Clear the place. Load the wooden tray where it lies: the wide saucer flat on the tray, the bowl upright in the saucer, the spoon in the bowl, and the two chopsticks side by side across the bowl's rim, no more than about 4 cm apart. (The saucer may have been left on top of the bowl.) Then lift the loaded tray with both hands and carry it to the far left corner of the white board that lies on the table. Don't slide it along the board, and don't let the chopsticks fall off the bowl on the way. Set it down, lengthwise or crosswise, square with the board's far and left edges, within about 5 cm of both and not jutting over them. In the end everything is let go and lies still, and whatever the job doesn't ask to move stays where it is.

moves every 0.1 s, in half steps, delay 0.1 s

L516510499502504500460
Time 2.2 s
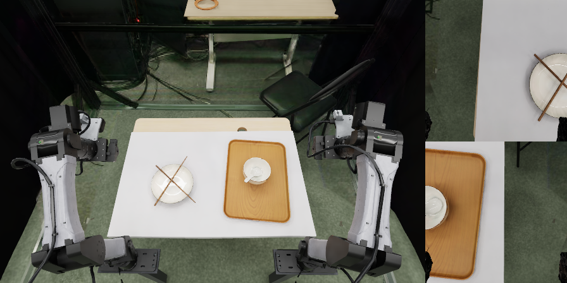C555 R584667354499588548600502498094 L406667355498588547600502501094

L530522498504510499460
L545538499508514500460
L551540497514516499468
L551540501520516500477
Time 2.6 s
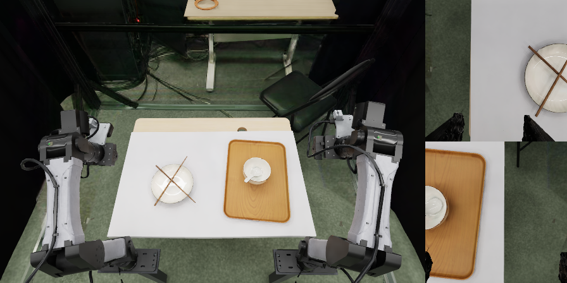C555 R584667354499588548600502498094 L411674354501590544600501494038

L549540508522514497493
L550542512522514497500
L548542516522514497500
L548542516522514495500
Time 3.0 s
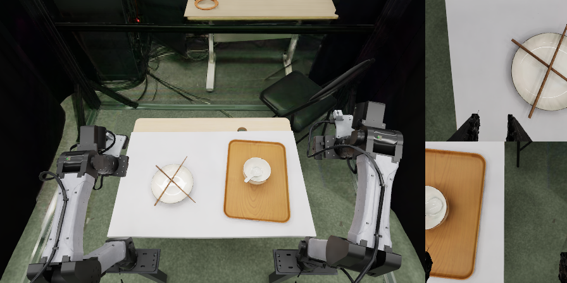C555 R584667354499588548600502498094 L419685352507588546599501483023

L549542518523514495500
L549542518523514493500
L549542518523514493500
L549540518523514493500
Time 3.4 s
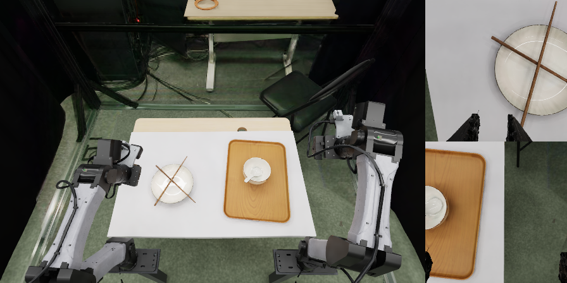C555 R584667354499588548600502498094 L427697351512587548596501473023

L551540520525514491500
L551540520525516491500
L552540522524516489500
L538516523520510489500
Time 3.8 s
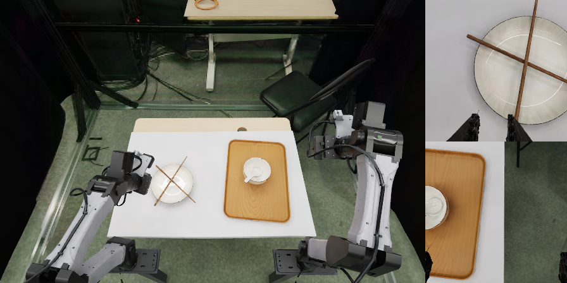C555 R584667354499588548600502498094 L433709351518585550593501464023

L538510523520510489500
L538506523520510489500
L540518516516512490500
L532508514514508491500
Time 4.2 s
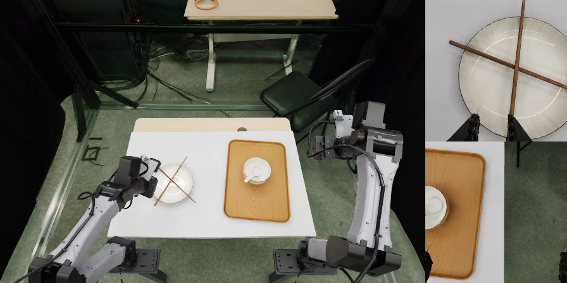C555 R584667354499588548600502498094 L438715352522582553591502459023

L526502517514508489500
L524502515512506489500
L525508511510508490500
L524508509509508492500
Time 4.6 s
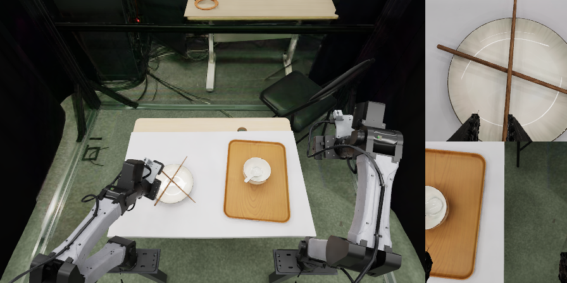C555 R584667354499588548600502498094 L440719352525580555590502457023

L524506509509508492500
L524506509509508492500
L523506509507508492500
L523506509507508492500
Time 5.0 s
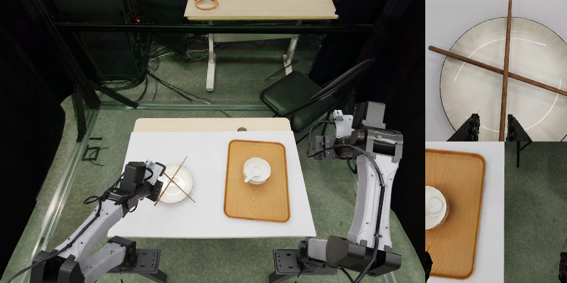C555 R584667354499588548600502498094 L441721353526578556589502455023

L520500508507508492500
L518496506507508494500
L515492505505506495500
L515492505505506495500
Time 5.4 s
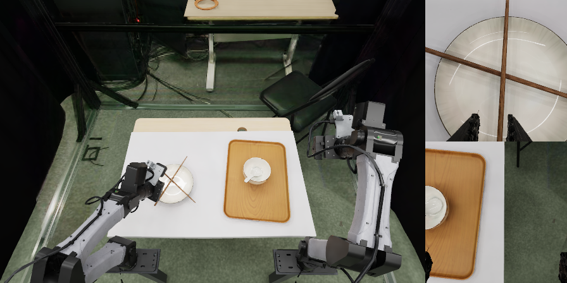C555 R584667354499588548600502498094 L442723353528578556589502454023

L515492503503506495500
L513492503503506495500
L511494504503504495500
L509496502
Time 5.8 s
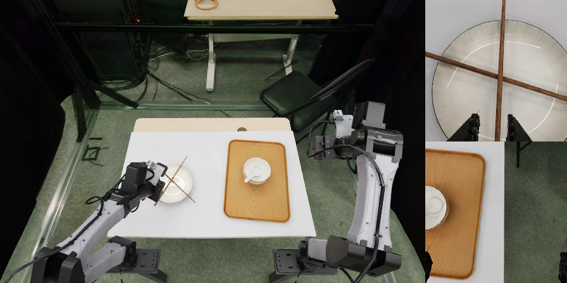C555 R584667354499588548600502498094 L443722353529577557588501453023

L504498501
hold
hold
hold
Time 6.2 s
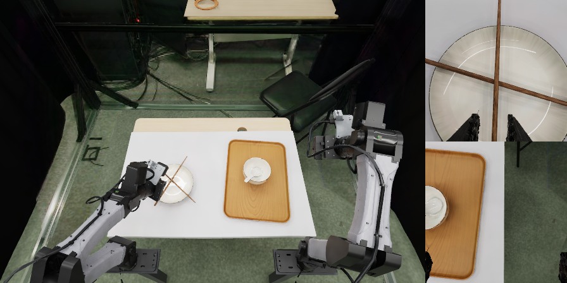C555 R584667354499588548600502498094 L444722354531576557588500452023

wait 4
L504520507
L507538513
L507540515
L508534517
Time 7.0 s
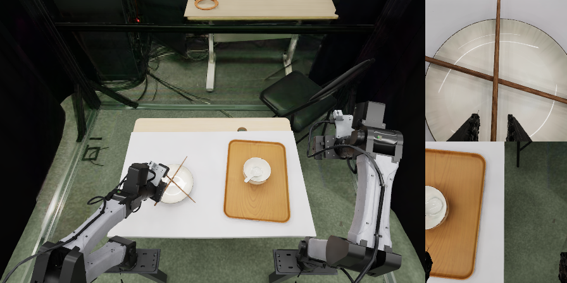C555 R584667354499588548600502498094 L444726354531577555588500452023

L509520521508498498500
L508518519508498498500
L505516515
L503512516
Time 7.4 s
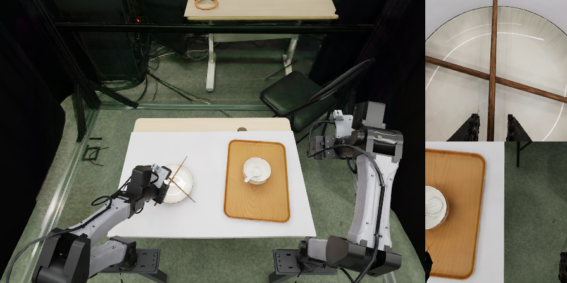C555 R584667354499588548600502498094 L445732355532577555587500451023

L503512516
L501514514
L501516512
L500512510
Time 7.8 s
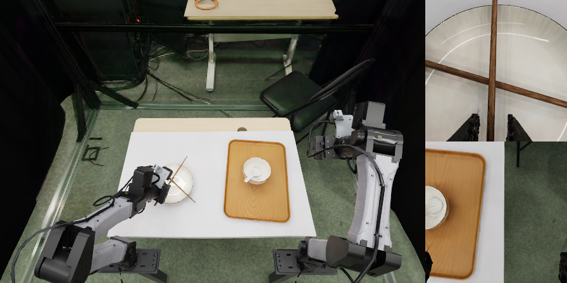C555 R584667354499588548600502498094 L446734356532576556587500451023

L500506508
L500502508
L499500506
L497502505
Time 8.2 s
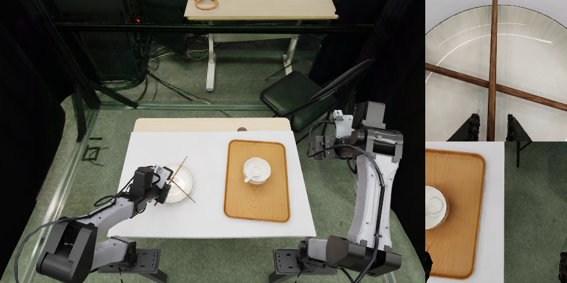C555 R584667354499588548600502498094 L446735357532576557587500451023

L497504503
L497504503
L496504501
hold
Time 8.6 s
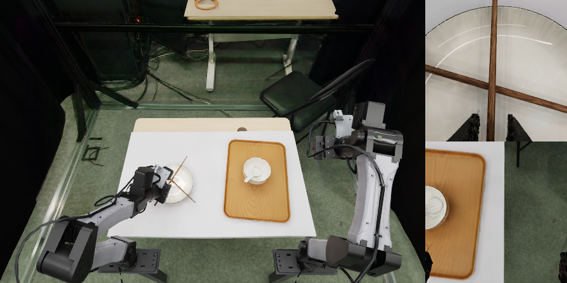C555 R584667354499588548600502498094 L447735357532575557587500451023

hold
hold
hold
hold
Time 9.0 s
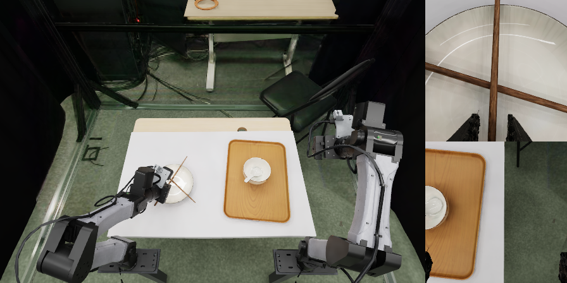C555 R584667354499588548600502498094 L446735357532576557588500452023

hold
R500500500500500500460 L500500500500500500478
R500500500500500500460 L500500500500500500478
R500500500500500500460 L500500500500500500493
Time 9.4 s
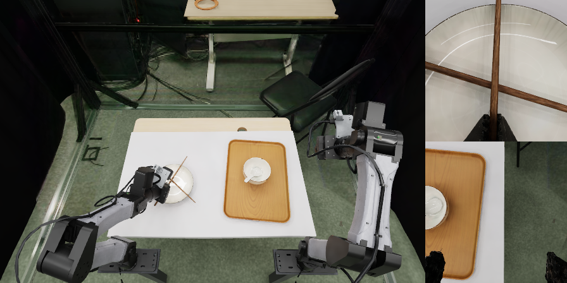C555 R584667354499588548600502498065 L446736357531576557588500452006

R500500500500500500467
R500500500500500500477
R500500500500500500493 L500498500
L500498500
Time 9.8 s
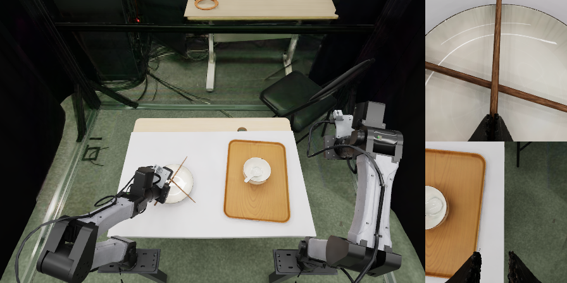C555 R584667354499588548600502498023 L446736357531576557588500452004

L502498500
L500500500
R482502492498494500500 L500482500
R464504483498488500500 L500466500500502500497
R443514473496482499500 L523456503498512502497
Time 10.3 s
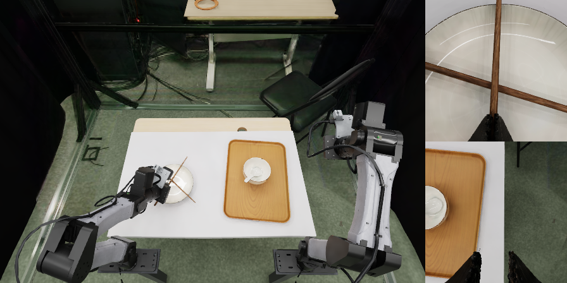C555 R583667354499588548600502499023 L446736357531576557588500452004

R433524463496480499500 L545446509500524502497
R430528458496480499500 L568450512500534502497
R434528459498482498500 L575466506497540503497
R437528464500484498500 L584480500493544504497
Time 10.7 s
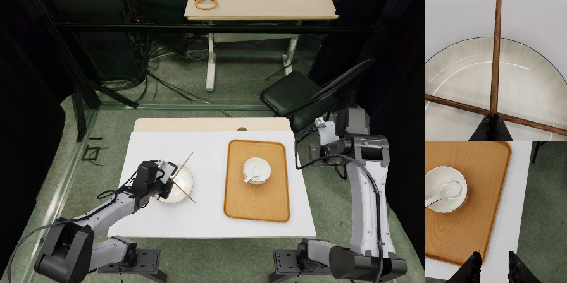C555 R571672349492590544599503513023 L453728359536574556583502445004

R438530468500484500500 L588482499493546504497
R439530472502486500500 L590478501494546501497
R440530476504486499500 L588478501496548501497
R440530476504486499500 L588480499496548501497
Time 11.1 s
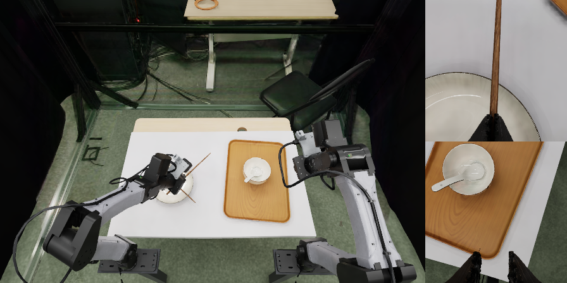C555 R560678343487591539596503527023 L466726361545576547571502429004

R442530478504488499500 L589482497494548501497
R442530480504488499500 L591482497494548501497
R440532480504488499500 L589482497494550501497
R440532480504488499500 L589484495494550501497
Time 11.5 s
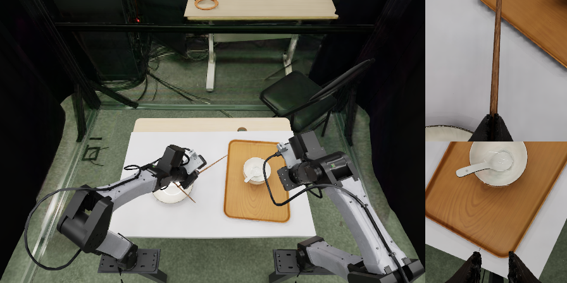C555 R549685337483592534592502539023 L480723364553576537555503416004

R440532480504488501500 L587486494495550503497
R441532482504488501500 L586490490495550503497
R441534482504488501500 L585490488493550504497
R439534482504486501500 L583492488493550504497
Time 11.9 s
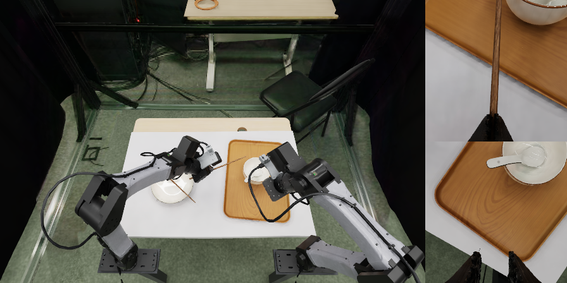C555 R538692332481593530586502550023 L494721366558577526536504407004

R437538483502486502500 L583492486493550504497
R437540485502486500500 L581496485491550504497
R435546485502486500500 L580498481491550504497
R435548485502486500500 L578500481489552504497
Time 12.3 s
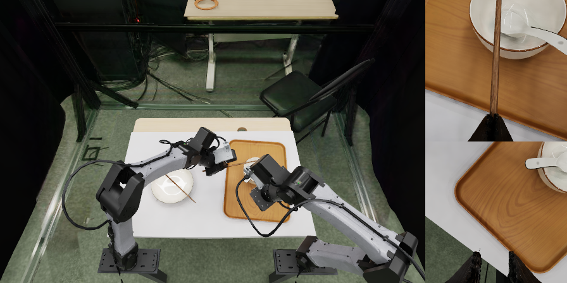C555 R528698327478594527579502561023 L508719369562577515516505401004

R435548485502486500500 L575502478489552504497
R438550489502486500500 L571506479489550504497
R445550491502488500500 L562510472487546507497
R460540496502492500500 L542512468487538507497
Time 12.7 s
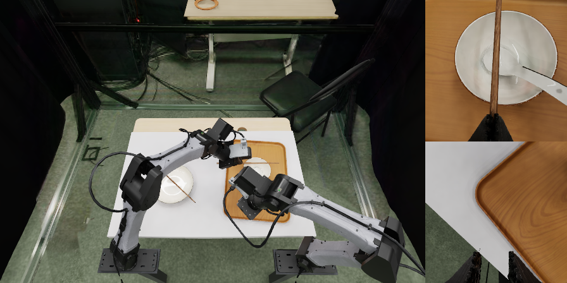C555 R519706323477595522572501569023 L523718372563578503496507400004

R474522502 L528522467485534507497
R487508505 L518528468485530507497
R493504506 L516530472485528505497
R497504503 L512528471485524505497
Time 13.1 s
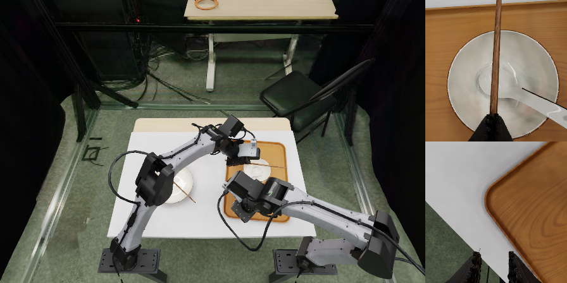C555 R515709323476594522570501572023 L530720372561579495483507402004

R498506502 L503526469486518503497
R500506502 L498524470486514503497
R500506502 L496524470486512501497
R502506502 L494530473486510501497
